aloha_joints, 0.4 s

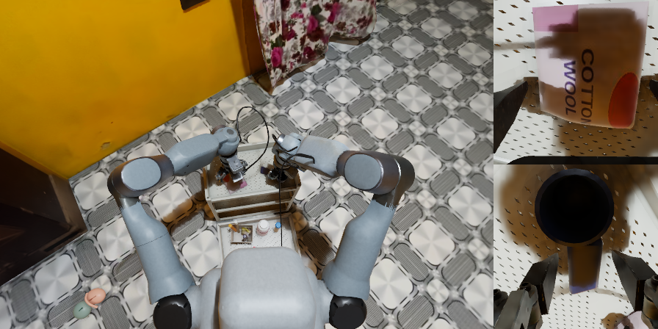R joints -111 -78 54 96 -67 31 20, 494 -98 404, 9 16 -98, -87 50 0, 50. L joints 127 71 -75 -85 -26 -16 61, 488 78 391, -6 -3 -100, -44 90 0, 101. Camera 47 24 1499, 41 -1 -91, -4 -100 -1
[2.224, 1.231, -1.317, -1.479, -0.457, -0.271, 1.056, 1.00, -1.940, -1.353, 0.938, 1.678, -1.171, 0.539, 0.344, 0.49]

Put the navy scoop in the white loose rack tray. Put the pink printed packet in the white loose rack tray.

[2.237, 1.233, -1.311, -1.476, -0.445, -0.264, 1.041, 1.00, -1.961, -1.343, 0.947, 1.674, -1.174, 0.538, 0.327, 0.50]
